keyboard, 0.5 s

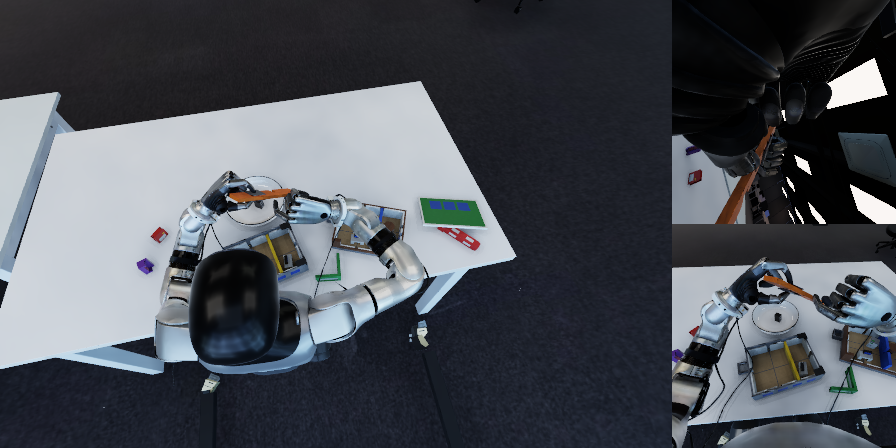R -127 605 413, -76 13 63, 60 50 62, 27, tips -12 -77 133, -12 -116 131, 0 -81 80, 14 -82 76, 29 -85 72. L -191 593 418, 98 20 -7, 21 -79 58, 13, tips -4 80 131, -8 106 129, 0 80 79, 14 84 74, 31 84 74. Camera 831, 0 87 50, 100 0 0

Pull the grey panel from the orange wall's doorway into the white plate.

R> a1 r1 s1 i14 q6 l12 z3 L> x13
